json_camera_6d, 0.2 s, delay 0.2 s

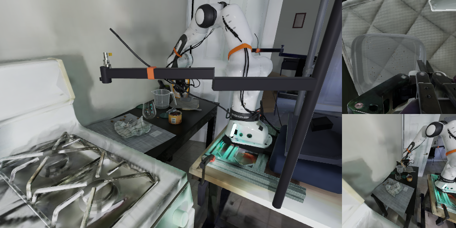R 83 -139 1457, 11 93 35, -87 -8 49, 3. Camera 539, 0 -91 -41
{"arm": {"position": [0.083, -0.139, 1.457], "rotation": [-0.488, 0.355, -0.797, -0.866, -0.082, 0.493], "gripper": 0.003}}

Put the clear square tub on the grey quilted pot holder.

{"arm": {"position": [0.080, -0.123, 1.472], "rotation": [-0.502, 0.349, -0.791, -0.860, -0.107, 0.499], "gripper": 0.000}}
